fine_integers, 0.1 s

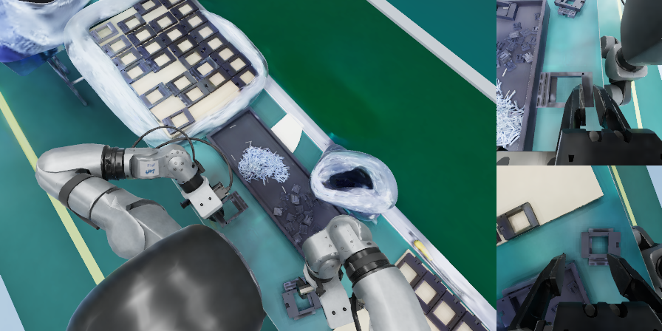R 175 -143 62, -16 -44 -88, -93 35 -1, 61. L 94 119 59, 1 -70 -72, -100 -2 0, 16. Camera 107 16 663, 19 25 -95, 80 -61 0
17549,-14298,6221,15403,-22350,3919,6094,9355,11880,5870,17884,-17517,7263,1553

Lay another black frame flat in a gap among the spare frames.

17543,-14281,6224,15407,-22350,3907,6180,9332,12601,7248,17799,-17473,7259,0
